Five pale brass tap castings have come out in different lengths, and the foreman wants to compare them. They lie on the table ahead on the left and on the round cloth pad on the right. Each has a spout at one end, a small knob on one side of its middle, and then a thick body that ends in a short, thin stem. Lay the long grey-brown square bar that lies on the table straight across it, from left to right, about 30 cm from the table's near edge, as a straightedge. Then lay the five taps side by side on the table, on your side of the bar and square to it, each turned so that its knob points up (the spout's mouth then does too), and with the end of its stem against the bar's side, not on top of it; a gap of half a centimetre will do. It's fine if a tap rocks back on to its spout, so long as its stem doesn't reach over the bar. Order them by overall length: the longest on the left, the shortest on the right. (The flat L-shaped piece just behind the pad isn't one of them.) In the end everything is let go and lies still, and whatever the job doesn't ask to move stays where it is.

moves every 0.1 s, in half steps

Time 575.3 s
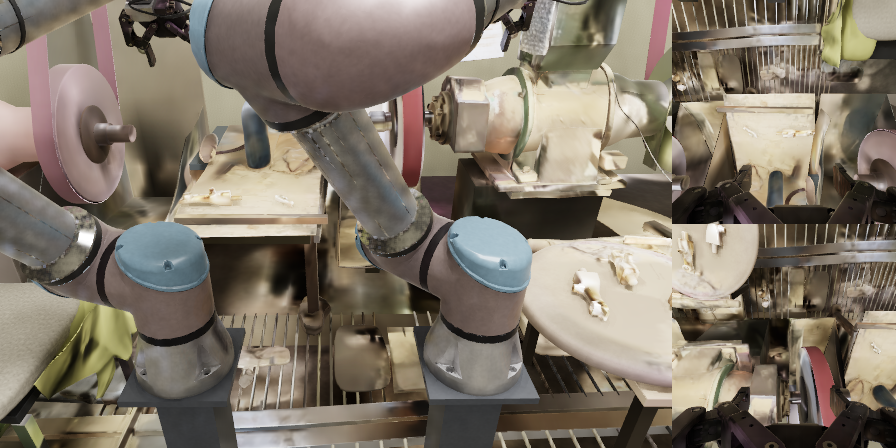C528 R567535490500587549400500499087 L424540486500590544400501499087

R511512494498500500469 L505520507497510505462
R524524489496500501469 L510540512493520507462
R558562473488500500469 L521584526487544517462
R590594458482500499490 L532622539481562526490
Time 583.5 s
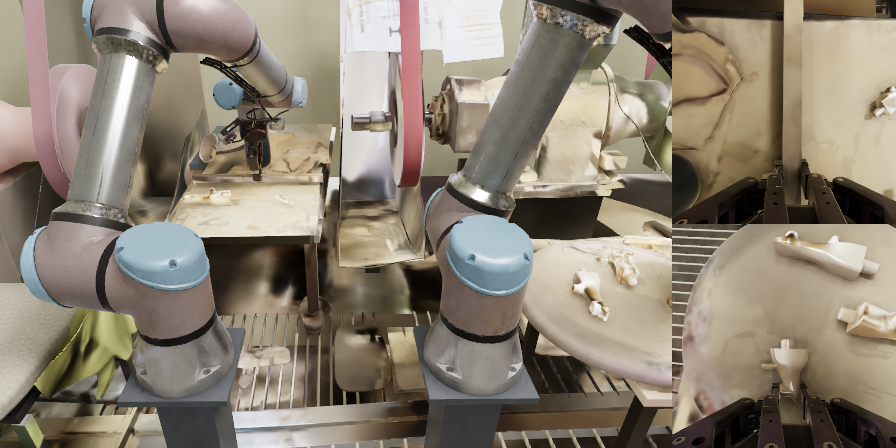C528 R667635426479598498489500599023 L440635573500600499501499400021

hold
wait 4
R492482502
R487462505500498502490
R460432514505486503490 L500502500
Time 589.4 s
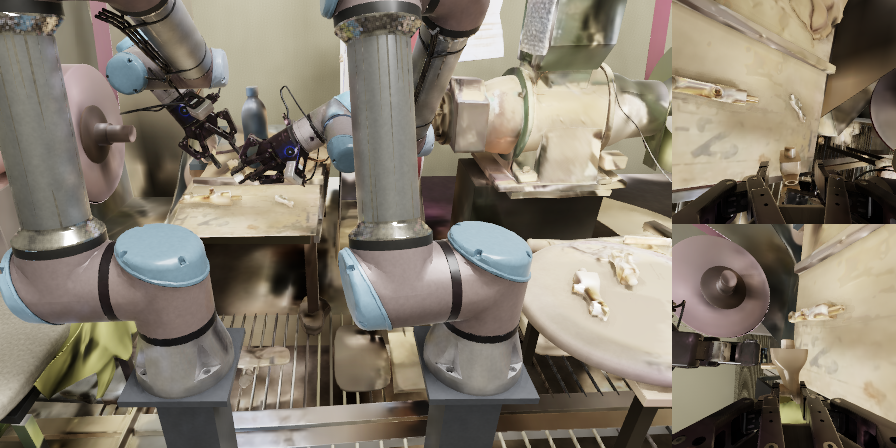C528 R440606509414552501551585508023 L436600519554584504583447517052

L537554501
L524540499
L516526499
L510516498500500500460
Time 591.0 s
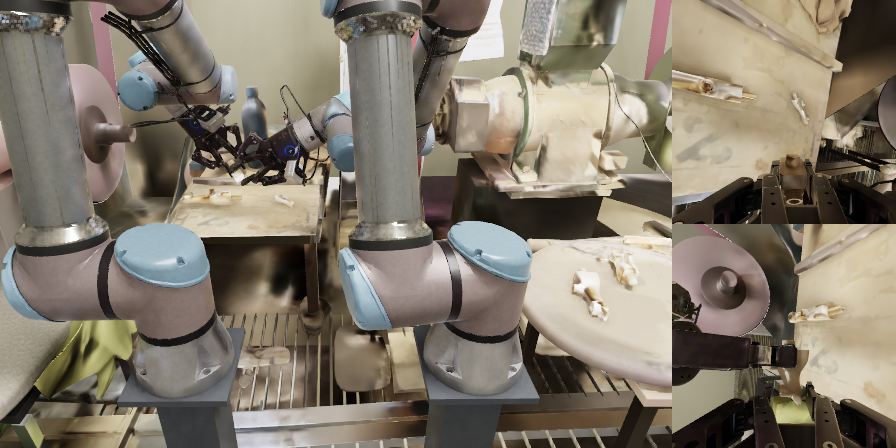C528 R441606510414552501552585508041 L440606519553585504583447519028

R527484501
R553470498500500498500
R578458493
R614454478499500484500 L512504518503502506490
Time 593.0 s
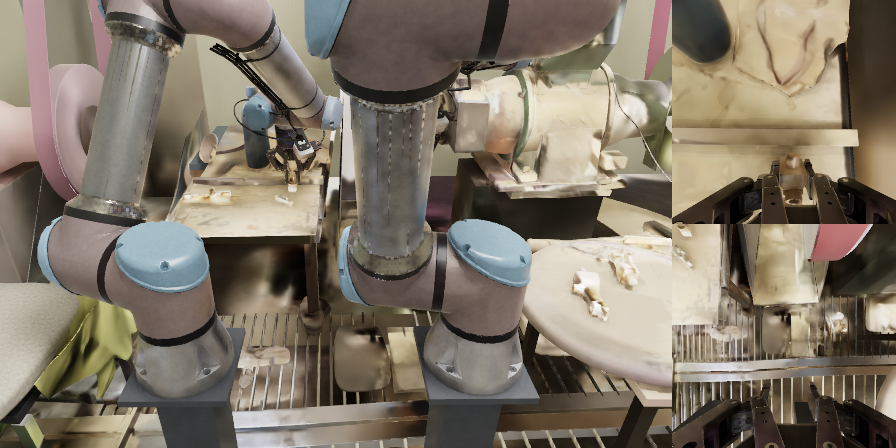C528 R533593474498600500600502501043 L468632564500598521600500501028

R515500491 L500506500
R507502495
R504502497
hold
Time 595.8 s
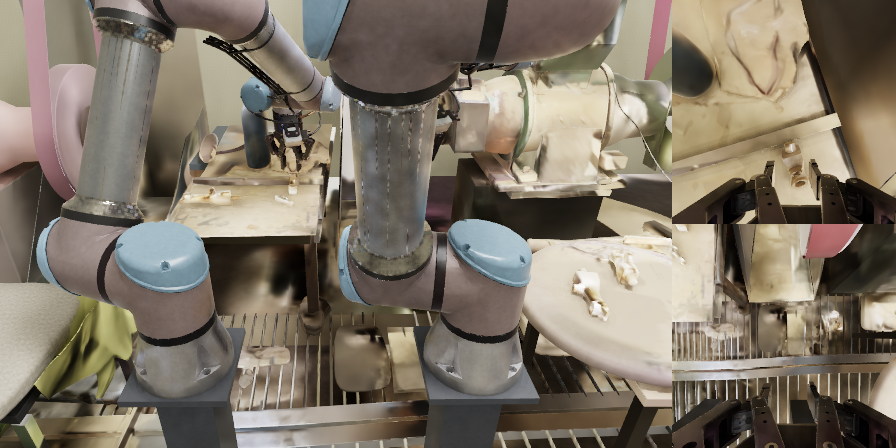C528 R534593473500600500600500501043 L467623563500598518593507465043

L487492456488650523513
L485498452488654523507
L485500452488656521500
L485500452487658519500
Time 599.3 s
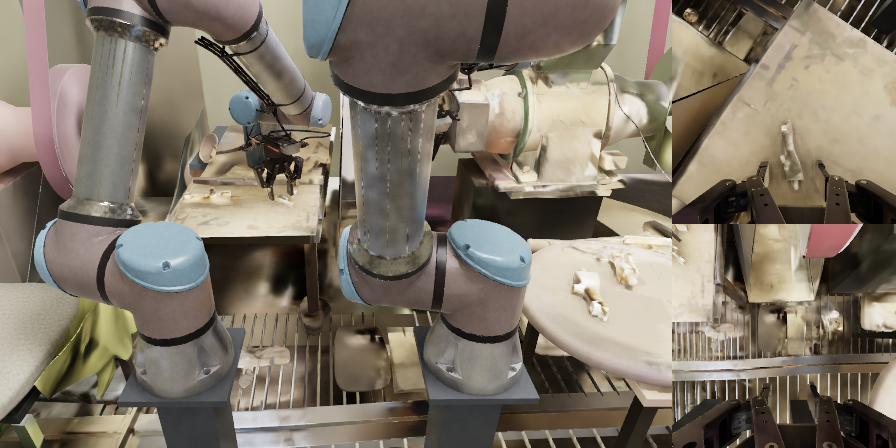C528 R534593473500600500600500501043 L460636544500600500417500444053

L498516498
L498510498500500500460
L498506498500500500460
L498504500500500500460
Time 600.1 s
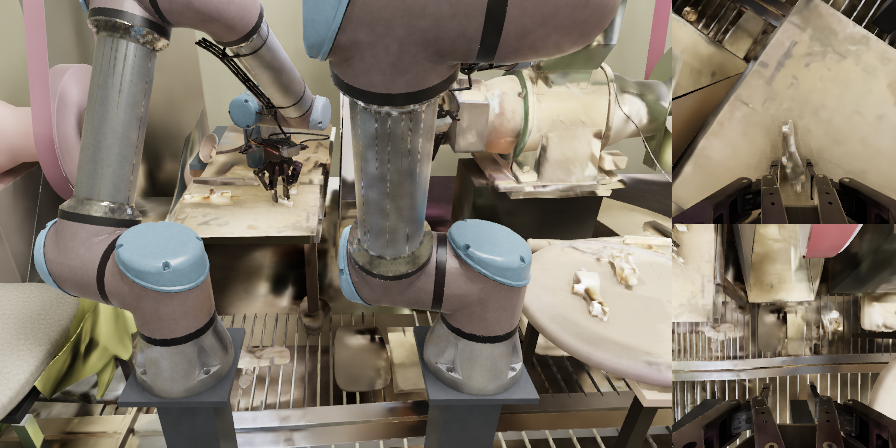C528 R534593473500600500600500501043 L460638544500600500418500443030

L500500500500500500470
R479502508501500506500 L495480495500500498470
R459502518502500512500 L492460489
R402504541505498527500 L476416470505508485490
R352506565508496541500 L463376454511516473490
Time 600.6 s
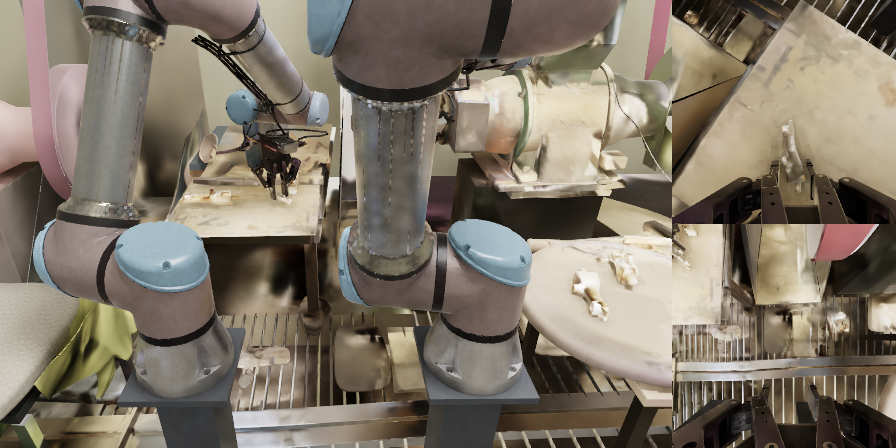C528 R529593475495600501600505501043 L459634543502600500417502444030

R312506581510494551500 L444366431520530447490
R287506592509494559500 L428364414530544425490
R270506597510494563500 L417372398540556403490
R259506601511494567500 L409376387550562389490
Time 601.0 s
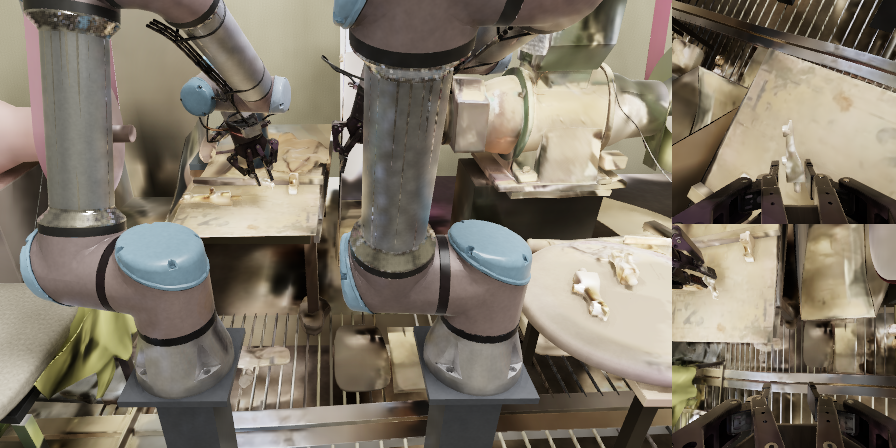C528 R505594486472596504596528504043 L451619533531595506414530459030

R257506602511492567500 L420394399548556399490
R258506599511492567500 L430410414542546412490
R260506599511492567500 L452434442531530441490
R260506599511492567500 L471456465519518464490
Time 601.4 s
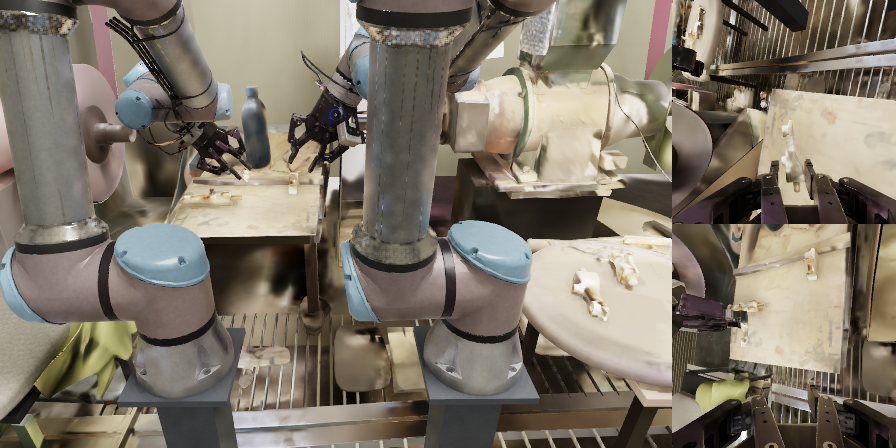C528 R476595499446584508584553509043 L442608522565575511426566484030

R298506582509494555500 L484474483512510479490
R335504564507494546500 L494484491506504491490
R390504542504496530500 L497490496503502495490
R433502523501498518500 L500494498
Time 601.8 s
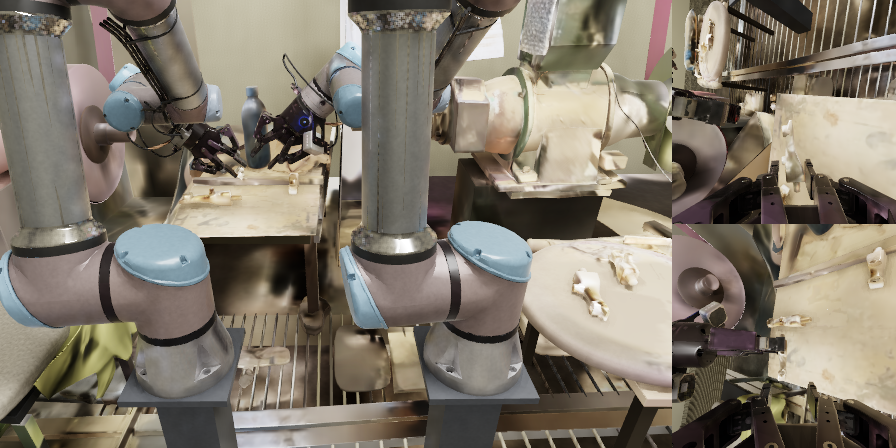C528 R455595508431571509572568512043 L441606521570571512430571489030

R464502513502498510500 L500496500
R483500505
R492500502
R496500501
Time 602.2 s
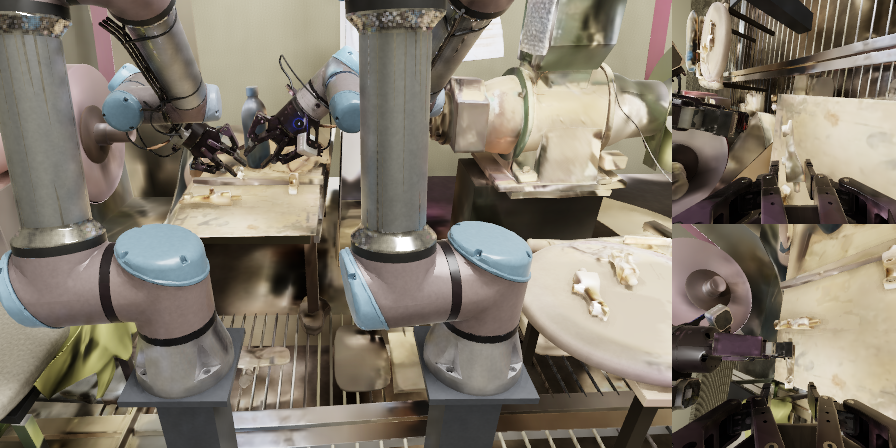C528 R452596509428569509570571513043 L441606520570570512431571489030

hold
hold
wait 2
R490512502
R480524504498500500500
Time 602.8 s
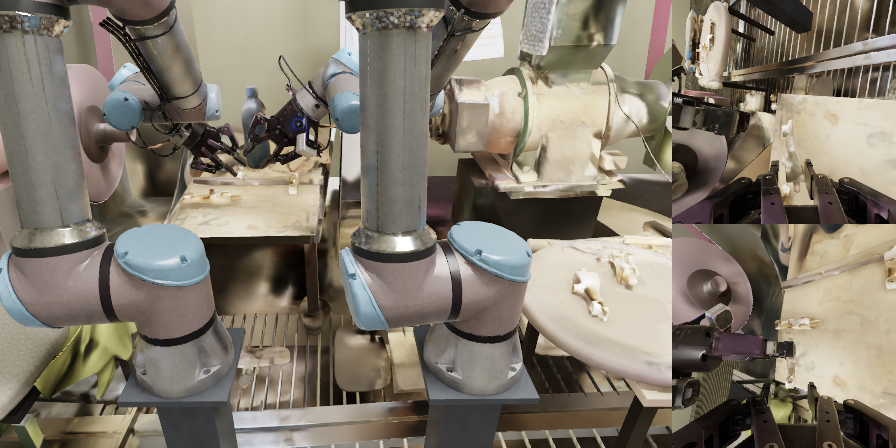C528 R451596509428569509569571513043 L441606521570571512430571489030

R463546507
R447562510498500498500
R449558508
R454550507
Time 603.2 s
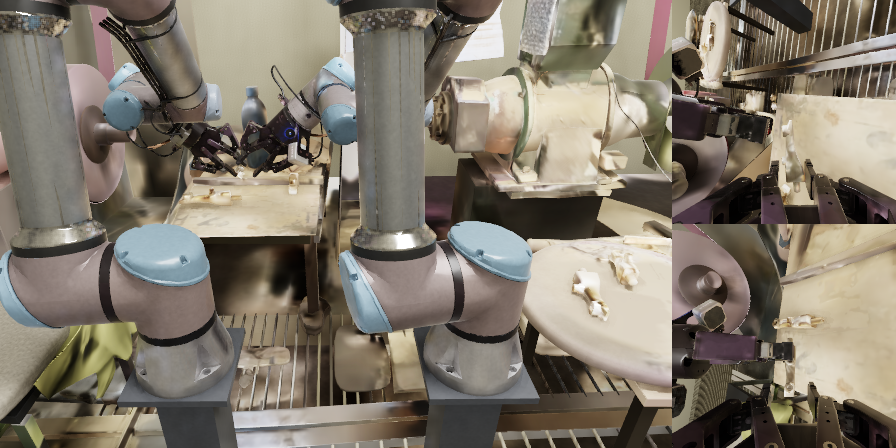C528 R447601510428569508569571513043 L441606521570571512430571489030

R466536504
R478524502
R488514502500500500460
R494506501500500500460
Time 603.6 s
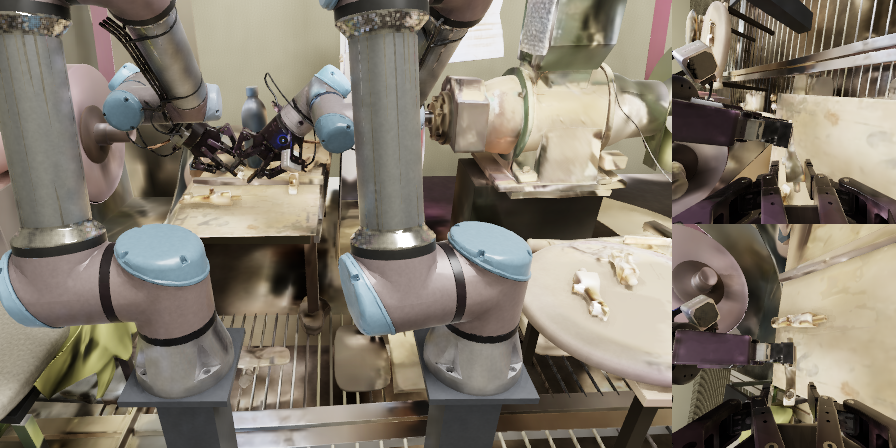C528 R443605510428569508570571513043 L441606521570570512430571489030

R498502500500500500460
R500500500
R502500500500500500466
R502500500500500500480
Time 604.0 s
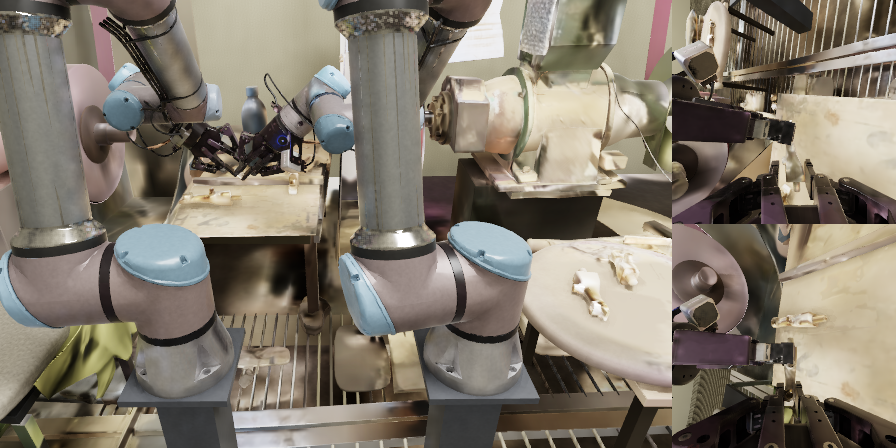C528 R443606510428569508570571513014 L441606521570570512430571489029

R502500500500500500486
R502500500500500500486
R502500500500500500486 L500500498500500500520
L498500498500500500520
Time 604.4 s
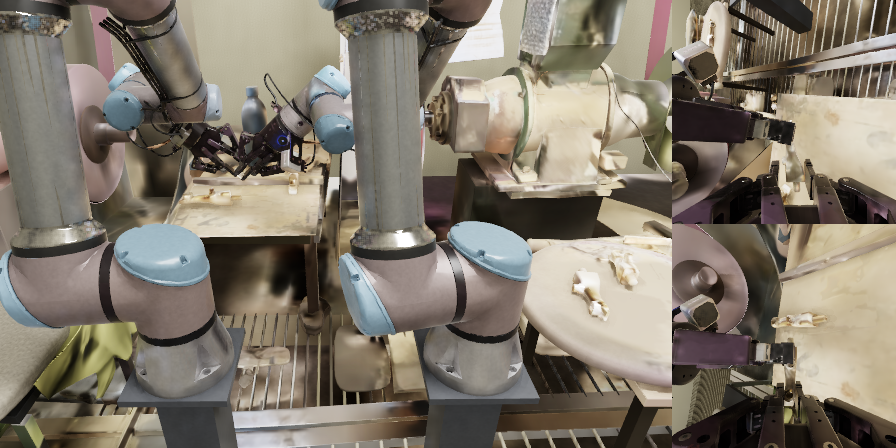C528 R443606510428569508570571513014 L441606521570570512430571489029

L498498498500500500520
L498498498500500500520
L487488498500500500520
L479478496500500500506
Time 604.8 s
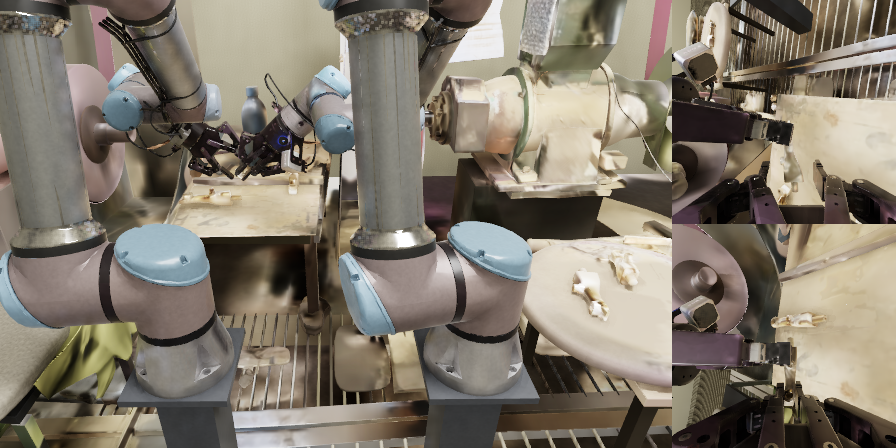C528 R443606510428569508570571513014 L441606520570570511431571489049

L450452493496496503500
L424432488495492505500
R504508520502502489490 L399436481477468517500
R508516541504506479490 L381446474461446528500
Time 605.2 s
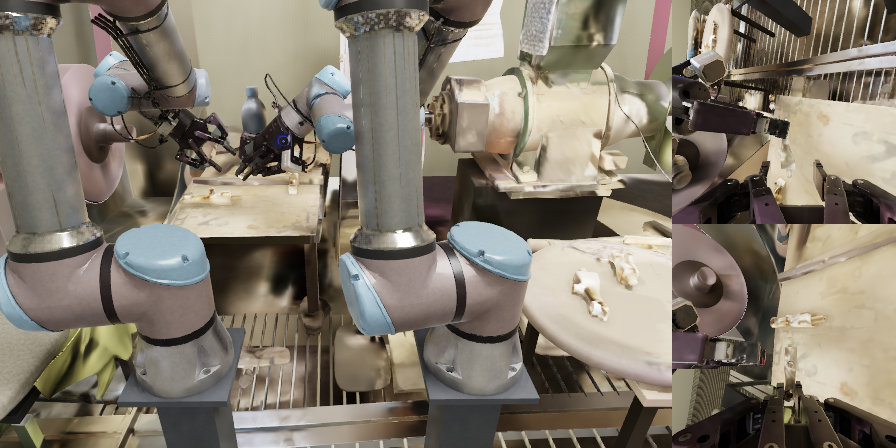C528 R443606511429570508571570513014 L433600519568573512429569483049

R517536590511514453490 L363466467437416543500
R526556634519520429490 L352484461421392556500
R535570672525526410490 L345494458420374562500
R542578698529528397490 L343500457425362565500
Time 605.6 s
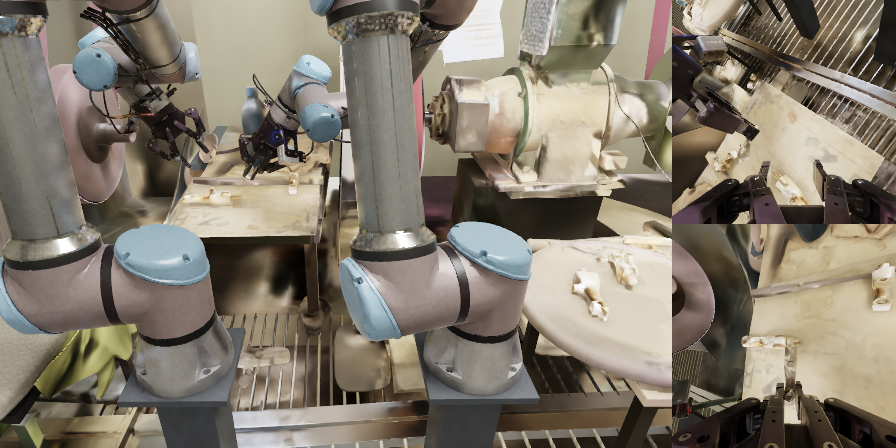C528 R446612525450585518587548511014 L415598514546588510434541437049

R544584695529528399490 L343502457438354569500
R542588685527526405490 L343502457447348573500
R532592645521520429490 L367502463460370565500
R522596606515514448490 L392500470472394554500
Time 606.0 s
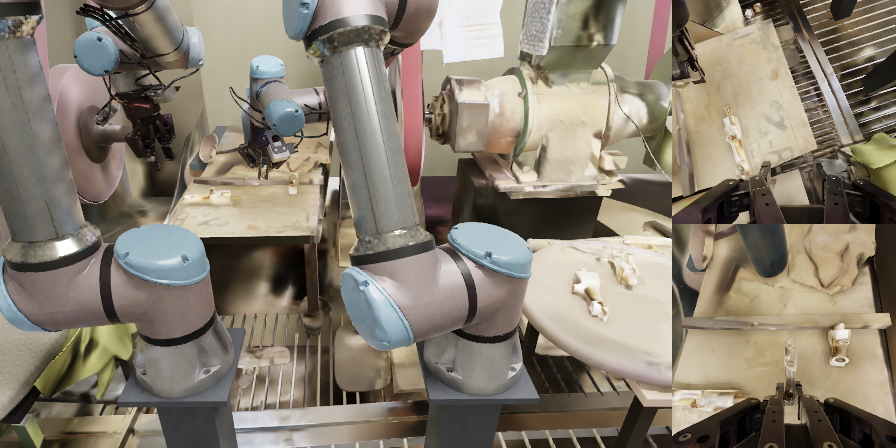C528 R451623547489594531599511504014 L397599509513599504476507403049

R513590567508508470490 L427496481482430536500
R505584538505504483490 L457496490490458522500
R502564520502502491490 L479496496496478511500
R498546511 L490496500499488506500
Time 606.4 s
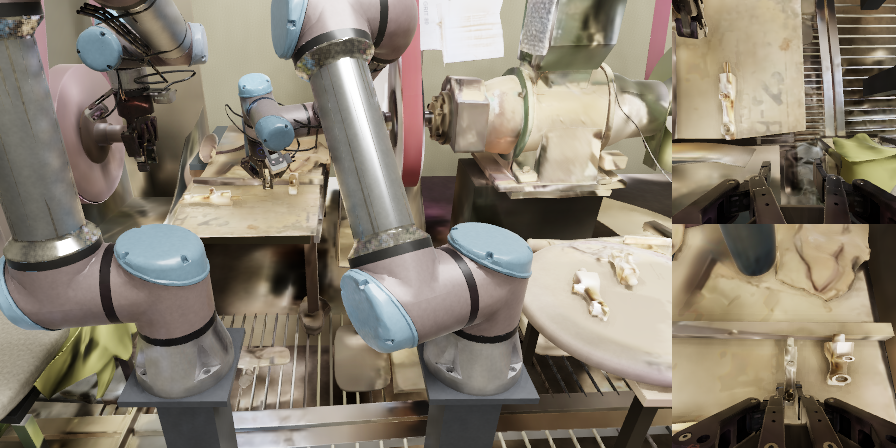C528 R453632553499594534600501501014 L390599507501600500499500400049

R497530505 L496496501
R496518503 L498496502
R496510503 L500496502
R498506502
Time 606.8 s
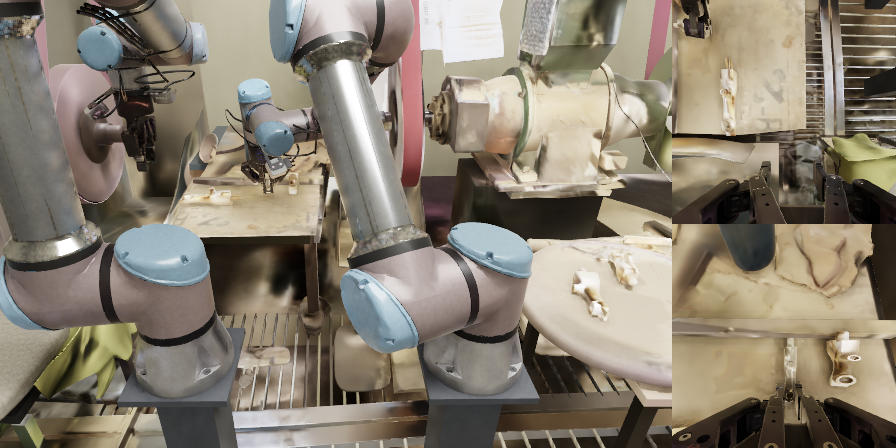C528 R453635553500594534600500501014 L390599507500600500501500400049

R498504502
hold
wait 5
R498500502
R497500507
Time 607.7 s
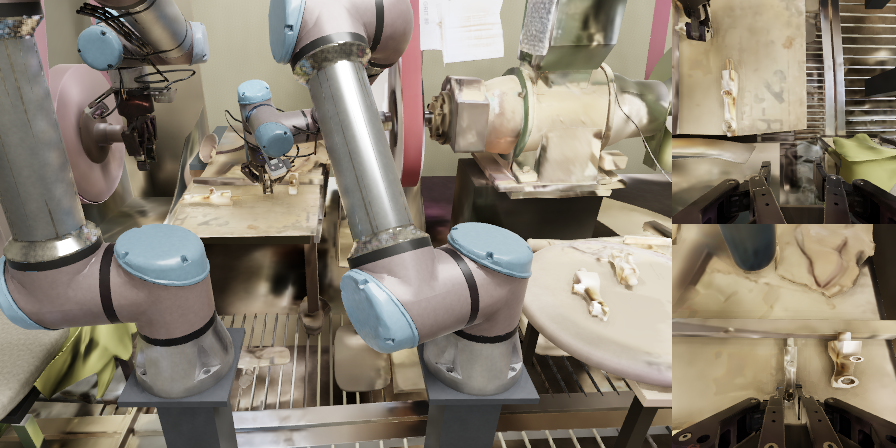C528 R452635553500594534600500501014 L390598507500600500501500400049

R498502509
R500506508500498500490
R499508506
R501512504
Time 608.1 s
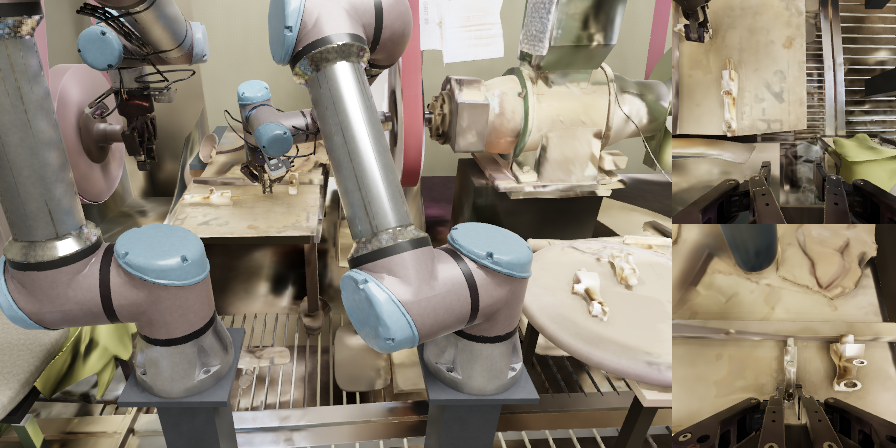C528 R452636554499594534600500502014 L390598507500600500501500400049

R500510502
R502506502
R502504502500500500514
R502502500500500500512
